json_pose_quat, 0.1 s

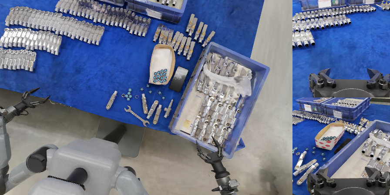R 292 -567 265, 70 41 -58, 49 -87 -2, 89. L 292 450 120, 75 -32 -58, -37 -93 3, 89. Camera 398 -209 1053, 4 1 -100, 26 -97 0
{"right": {"position": [0.292, -0.567, 0.265], "rotation": [0.127, -0.861, -0.221, -0.441], "gripper": 0.089}, "left": {"position": [0.292, 0.450, 0.120], "rotation": [0.102, 0.874, -0.162, 0.446], "gripper": 0.089}}

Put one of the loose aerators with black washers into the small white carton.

{"right": {"position": [0.295, -0.562, 0.268], "rotation": [0.127, -0.859, -0.229, -0.440]}}
